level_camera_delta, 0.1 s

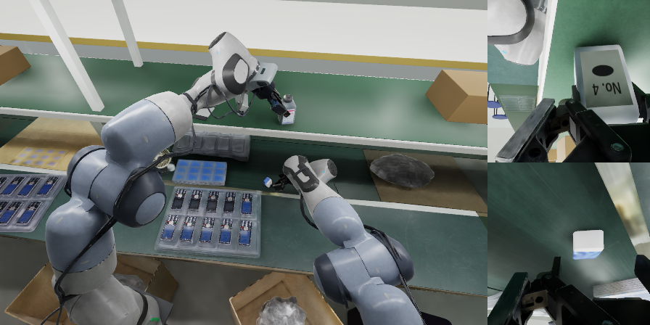R 180 927 702, -52 77 38, -60 -1 -80, 78. L 162 492 705, 68 73 9, -14 0 99, 52. Camera 987, 1 75 67, 100 -2 0

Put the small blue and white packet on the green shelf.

R500501501500500499501 L500498500500500500460
